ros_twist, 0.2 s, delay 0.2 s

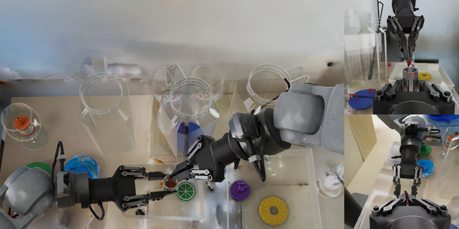R 332 -43 149, -14 68 -71, 98 21 1, 7. L 329 -39 99, 10 -98 -17, -100 -10 0, 31. Camera 115 -36 962, 40 -1 -92, -2 -100 0

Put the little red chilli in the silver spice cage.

right_twist: {linear: {x: 0.003, y: -0.003, z: -0.028}, angular: {x: -0.03, y: -0.01, z: 0.03}}
right_gripper: {position: 0.019}
left_twist: {linear: {x: 0.000, y: 0.000, z: 0.000}, angular: {x: 0.00, y: 0.00, z: 0.00}}
left_gripper: {position: 0.018}
